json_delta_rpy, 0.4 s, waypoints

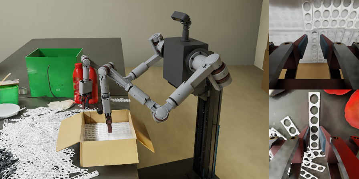R 602 -246 16, 6 -11 -99, -91 -42 -1, 20. L 572 276 93, -9 0 -100, -22 -97 2, 28. Camera 941 1678 839, -32 -88 -34, -94 34 0

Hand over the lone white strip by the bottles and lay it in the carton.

{"right": {"position": {"x": 0.3, "y": -0.2, "z": 1.8}, "rotation": {"roll": 0.1, "pitch": 0.1, "yaw": -0.1}, "grip": 0.21}, "left": {"position": {"x": 6.3, "y": -1.7, "z": 21.5}, "rotation": {"roll": -0.3, "pitch": 0.1, "yaw": -0.2}, "grip": 0.37}}
